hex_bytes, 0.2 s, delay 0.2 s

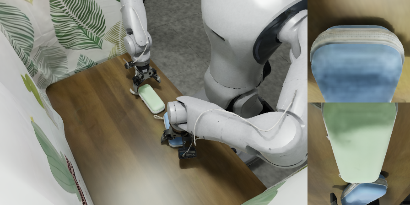R -38 799 650, 12 98 -18, 85 0 53, 120. L 95 857 400, 0 100 4, -99 0 -14, 119. Camera 873, -1 82 57, 100 1 0

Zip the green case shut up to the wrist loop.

87A7F393B8247907ED12276B7EE6B48109207FF000
